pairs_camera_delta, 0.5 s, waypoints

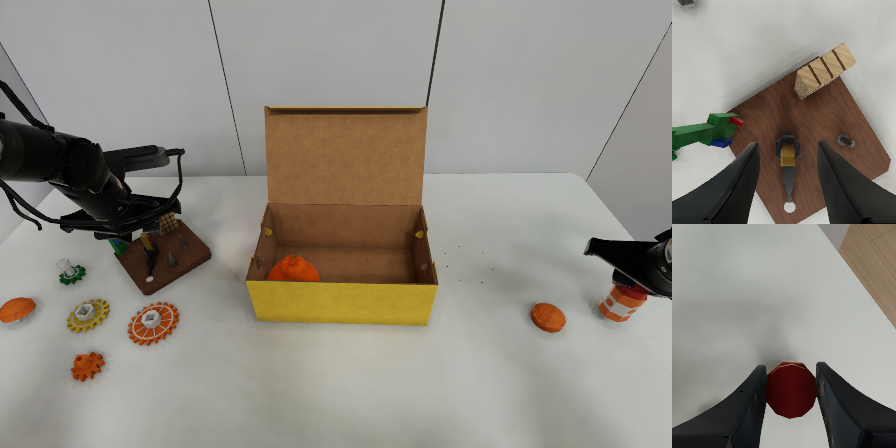R 419 77 498, 30 32 90, 85 34 -40, 34. L -329 13 610, -8 40 91, 97 -18 16, 41. Camera 491, -2 -73 -68

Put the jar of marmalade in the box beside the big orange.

R: position x=-111 y=-56 z=-24 rotation rx=+2.2 ry=-11.4 rz=-14.2 grip=-34 | L: position x=+0 y=+0 z=+0 rotation rx=-0.1 ry=+0.0 rz=+0.0 grip=+1
